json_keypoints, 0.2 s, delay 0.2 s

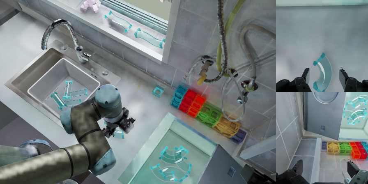R 377 -285 628, 48 -3 -87, 1 100 -3, 88. L 346 186 296, -1 -2 -100, -100 9 1, 61. Camera 166 -47 1156, 39 27 -88, 56 -83 0
{"right": {"points": [318.5, -281.5, 733.3, 376.4, -339.2, 630.3, 377.0, -231.7, 626.6]}, "left": {"points": [347.7, 188.1, 416.3, 305.9, 189.8, 296.7, 386.9, 182.3, 295.9]}}

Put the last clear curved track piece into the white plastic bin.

{"left": {"points": [341.1, 217.2, 373.4, 301.3, 219.8, 253.1, 382.3, 213.5, 253.6]}}
